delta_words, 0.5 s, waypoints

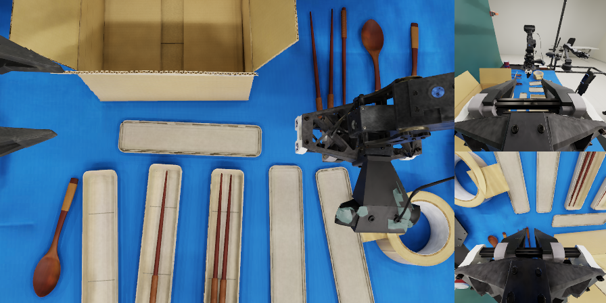R 166 581 133, -8 100 3, -100 -9 4, 15. L -166 383 134, 100 1 -2, -2 -3 -100, 61. Camera 681, 2 98 21, 100 -2 0

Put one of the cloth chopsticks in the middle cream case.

R right 40 away 49 tipaway 1 ccw 1 open 1 L right 0 tipaway 0
